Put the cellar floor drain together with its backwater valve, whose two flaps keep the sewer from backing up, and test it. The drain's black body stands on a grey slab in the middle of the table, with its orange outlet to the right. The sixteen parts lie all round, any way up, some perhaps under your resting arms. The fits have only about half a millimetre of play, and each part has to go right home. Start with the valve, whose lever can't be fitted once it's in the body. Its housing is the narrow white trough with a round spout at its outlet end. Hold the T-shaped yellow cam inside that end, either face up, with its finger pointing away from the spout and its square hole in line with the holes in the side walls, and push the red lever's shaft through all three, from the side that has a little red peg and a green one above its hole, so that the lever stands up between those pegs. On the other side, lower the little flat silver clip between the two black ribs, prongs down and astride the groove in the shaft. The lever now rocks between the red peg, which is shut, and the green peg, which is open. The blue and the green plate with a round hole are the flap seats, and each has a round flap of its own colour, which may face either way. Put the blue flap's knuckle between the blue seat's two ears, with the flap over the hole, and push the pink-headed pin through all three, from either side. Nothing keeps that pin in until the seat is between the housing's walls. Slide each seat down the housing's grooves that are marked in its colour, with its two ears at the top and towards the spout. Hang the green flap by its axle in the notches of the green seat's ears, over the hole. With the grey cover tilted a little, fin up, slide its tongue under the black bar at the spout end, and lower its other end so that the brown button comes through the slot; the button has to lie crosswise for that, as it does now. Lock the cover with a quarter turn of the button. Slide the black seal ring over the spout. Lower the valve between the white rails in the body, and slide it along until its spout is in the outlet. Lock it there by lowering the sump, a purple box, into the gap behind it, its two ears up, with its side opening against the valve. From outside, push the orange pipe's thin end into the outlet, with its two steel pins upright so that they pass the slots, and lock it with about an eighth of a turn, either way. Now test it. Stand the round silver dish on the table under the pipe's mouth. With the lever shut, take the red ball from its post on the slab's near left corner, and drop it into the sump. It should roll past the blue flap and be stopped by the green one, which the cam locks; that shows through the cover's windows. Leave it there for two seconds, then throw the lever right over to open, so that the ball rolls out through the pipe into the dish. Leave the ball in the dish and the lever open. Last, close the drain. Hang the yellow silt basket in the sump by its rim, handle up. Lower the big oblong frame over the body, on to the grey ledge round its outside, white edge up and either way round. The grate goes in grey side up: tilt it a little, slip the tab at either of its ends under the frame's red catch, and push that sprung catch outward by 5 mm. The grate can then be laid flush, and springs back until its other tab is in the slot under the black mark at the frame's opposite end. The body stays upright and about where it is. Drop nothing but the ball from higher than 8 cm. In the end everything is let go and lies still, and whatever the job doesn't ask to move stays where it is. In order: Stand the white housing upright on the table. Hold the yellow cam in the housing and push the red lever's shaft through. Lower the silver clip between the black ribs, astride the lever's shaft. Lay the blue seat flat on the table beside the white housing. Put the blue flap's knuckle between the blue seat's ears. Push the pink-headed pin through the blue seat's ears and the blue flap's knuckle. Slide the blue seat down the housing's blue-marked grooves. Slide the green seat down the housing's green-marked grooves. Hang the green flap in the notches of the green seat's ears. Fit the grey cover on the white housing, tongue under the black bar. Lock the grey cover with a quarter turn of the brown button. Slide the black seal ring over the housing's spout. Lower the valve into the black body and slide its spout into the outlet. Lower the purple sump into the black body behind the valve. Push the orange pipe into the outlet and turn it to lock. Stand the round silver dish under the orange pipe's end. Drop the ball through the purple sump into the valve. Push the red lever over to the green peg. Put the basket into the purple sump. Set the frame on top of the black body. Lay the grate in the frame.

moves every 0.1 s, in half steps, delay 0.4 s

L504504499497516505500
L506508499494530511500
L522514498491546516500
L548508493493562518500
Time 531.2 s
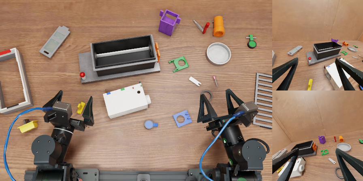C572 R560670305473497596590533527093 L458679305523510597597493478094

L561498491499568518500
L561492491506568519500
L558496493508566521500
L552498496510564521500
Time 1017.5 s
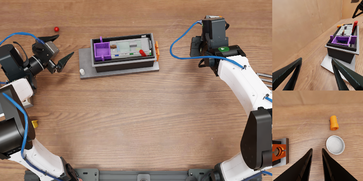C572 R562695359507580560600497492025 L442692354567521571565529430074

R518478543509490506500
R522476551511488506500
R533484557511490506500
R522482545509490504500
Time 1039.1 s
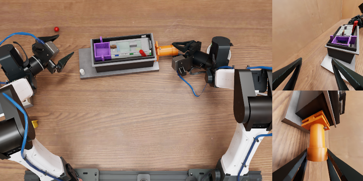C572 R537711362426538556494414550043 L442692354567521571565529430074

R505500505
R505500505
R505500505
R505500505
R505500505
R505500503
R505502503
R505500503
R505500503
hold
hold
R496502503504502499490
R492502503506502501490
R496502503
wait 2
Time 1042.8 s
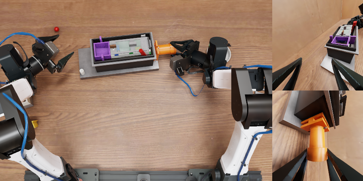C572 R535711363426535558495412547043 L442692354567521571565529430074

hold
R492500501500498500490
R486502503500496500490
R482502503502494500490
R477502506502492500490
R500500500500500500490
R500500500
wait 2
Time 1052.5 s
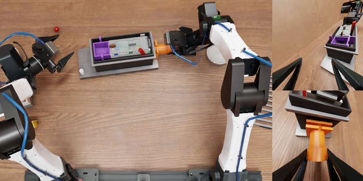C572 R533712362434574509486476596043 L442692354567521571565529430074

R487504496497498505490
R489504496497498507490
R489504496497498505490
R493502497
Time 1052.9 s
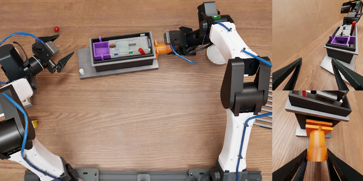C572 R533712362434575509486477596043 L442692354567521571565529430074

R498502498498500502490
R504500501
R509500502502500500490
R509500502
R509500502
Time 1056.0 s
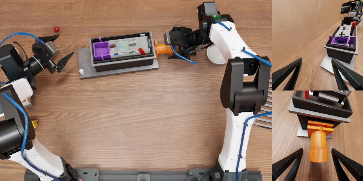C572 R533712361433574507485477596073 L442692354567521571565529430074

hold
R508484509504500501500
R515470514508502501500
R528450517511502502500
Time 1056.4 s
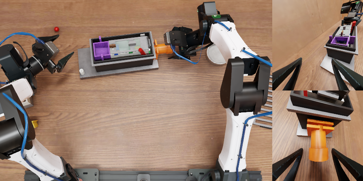C572 R533712362434575507486478597073 L442692354567521571565529430074

R538436517510502500500
R531434502508502501500
R520440486504500499500
R521454484497512492500
R530460497495526485500
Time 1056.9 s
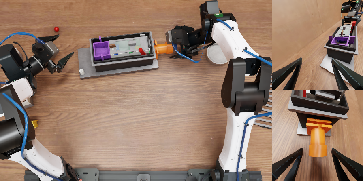C572 R535710362434575507488480597073 L442692354567521571565529430074

R547470503490538479500
R562480505486546478500
R576488504483550477500
R584490505483550477500
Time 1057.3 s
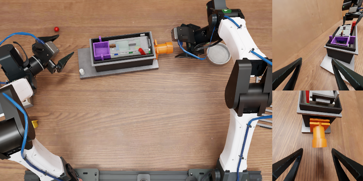C572 R539707360435576506490484598073 L442692354567521571565529430074

R592488503483550477500
R596484503483550477500
R570478507493536483500
R570472516497534482500
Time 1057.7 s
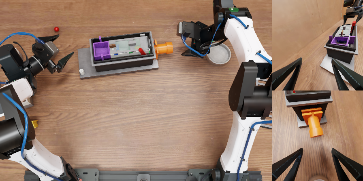C572 R548706362447584512511492599073 L442692354567521571565529430074

R576474515494536481500
R563476513497528484500
R574486513495532483500
R579494510489534482500
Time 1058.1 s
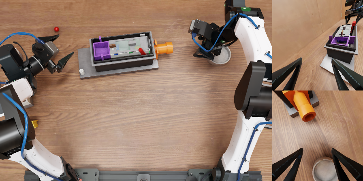C572 R561708361459591513533502595073 L442692354567521571565529430074

R588498512486540480500
R588508512486540478500
R565510508489530484500
R554508506491528483500
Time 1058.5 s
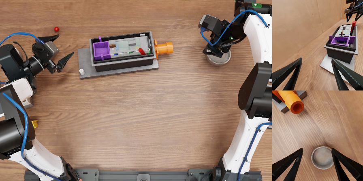C572 R571704362469594514547502588073 L442692354567521571565529430074

R548506505491526485500
R548504505491526485500
R540504505494520489500
R536506506494520487500
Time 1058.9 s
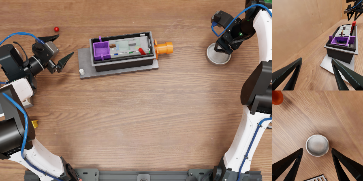C572 R583704364480597512563504578073 L442692354567521571565529430074

R531504504492520487500
R529504505492520487500
R529506505494520489500
R527506503496518491500
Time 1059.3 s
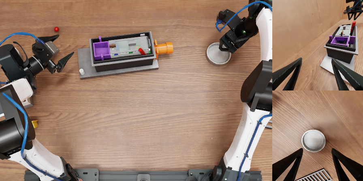C572 R588705364486599509572503570073 L442692354567521571565529430074

R527504501492524487500
R529502501487534482500
R523506506491526485500
R516508509498516488500
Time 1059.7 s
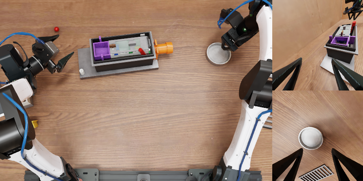C572 R591705365491599506577503563073 L442692354567521571565529430074

R507506505501508492500
R503500504501504494500
hold
hold
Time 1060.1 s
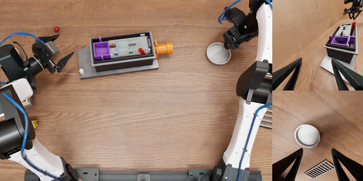C572 R594705364498600500586502551073 L442692354567521571565529430074

hold
hold
hold
hold
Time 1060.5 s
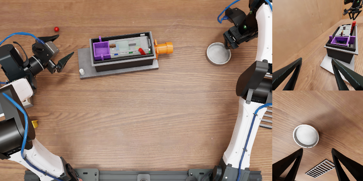C572 R595705364499600500587501549073 L442692354567521571565529430074

hold
R497512505500498500463
R497522507500496500463
R498532509498496500483
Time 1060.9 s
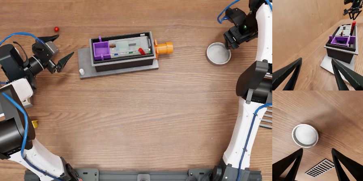C572 R596705364500600500588500548073 L442692354567521571565529430074

R495536507
R496542509498494500500
R496548511498494500500
R494548503494494501500
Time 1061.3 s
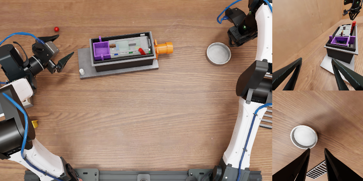C572 R596706365500600501588499548037 L442692354567521571565529430074

R496546501494494501500
R496540499494494501500
R495538495494494501500
R495536497496496501500
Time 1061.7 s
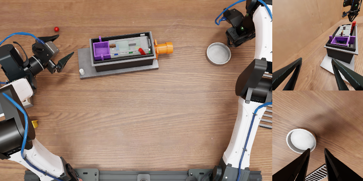C572 R596711367501600502587498549037 L442692354567521571565529430074

R495532495496496501500
R495524495
R495520497
R496516499
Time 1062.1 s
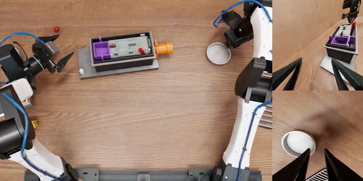C572 R596715368501600502587498549037 L442692354567521571565529430074

R496506501
hold
hold
hold
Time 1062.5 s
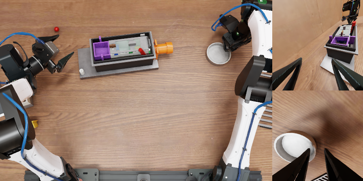C572 R596720367500600500587499549037 L442692354567521571565529430074

hold
R498500500500496500463
R498500500500498500463
R500500500500498500488
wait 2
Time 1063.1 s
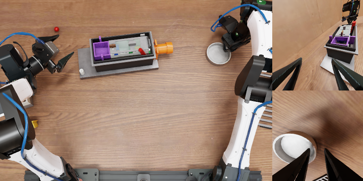C572 R595721367500600500587499550025 L442692354567521571565529430074

hold
hold
hold
hold
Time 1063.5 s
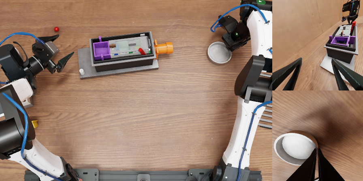C572 R596721367501600500586499551005 L442692354567521571565529430074

hold
R504476513506500499496 L501502504490490500476
R507452527514500497496 L499506508480478500476
R482446522512512500496 L489508518472466501489
R454454506504522501496 L486506525470462501500
R426466493499528504496 L481510530472462501500
R411466500503530504496 L474512535474462503500
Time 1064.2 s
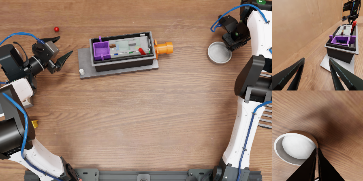C572 R596720368501600501586498551005 L442693355566523572567527431056

R418466499505530503496 L474502537480466504500
R424468494505532503496 L471496544483468505500
R424466496507534503496 L470498546480468504500
R431466500509532502496 L472500546482470503500
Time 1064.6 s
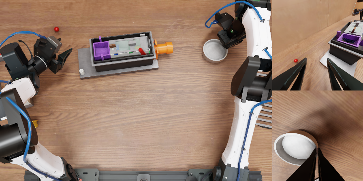C572 R588717368501600500589499546005 L441697357554536576577515438051

R427480501509536502496 L467512551480468504500
R427494499509542502496 L463528556472464503500
R451490499507536503496 L460538560468460502500
R476480500505526503496 L459536563468456504500
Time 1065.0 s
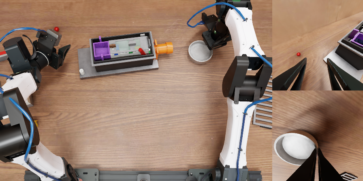C572 R575719366501600497594500535005 L437698361542546578586509449051

R492478501505516503496 L458532561470456503500
R498478502505510503496 L460530556472458503500
R498480502505506503496 L467520543480466504500
R498478502505506503496 L472518536482468503500
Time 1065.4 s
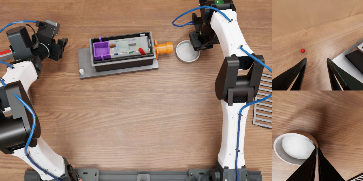C572 R565721365501600498598499522005 L433703369529559576593502462051

R499480504505504503496 L478516533482470503500
R499480506504502501496 L480514534482472503500
R501482506 L484512525489480504500
R501486504 L484510523489480504500
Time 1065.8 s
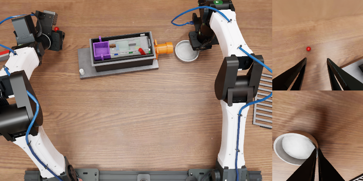C572 R565721365501600498598499518005 L428707375515570570598499480051

R501490504 L486510521486478503500
R500492502 L488510525486478503500
R500496502 L490510522486478503500
R501496504 L489510520480472504500
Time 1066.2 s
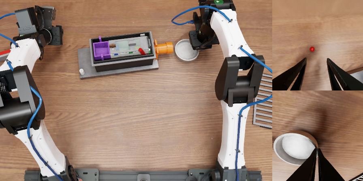C572 R564719365500600499599500516005 L425709378507576564600498491051

R499496504 L489510520476466504500
R499496504 L491506520485472505500
R501498504 L491504518495482505500
L492504510499488504500
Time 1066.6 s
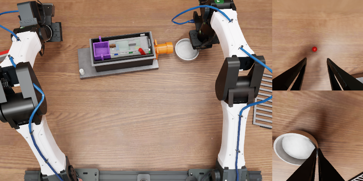C572 R564719365500600499599500516005 L424710380502581558600498499051

L493506507499492504500
L497506507498494502500
L497506507
L501506504
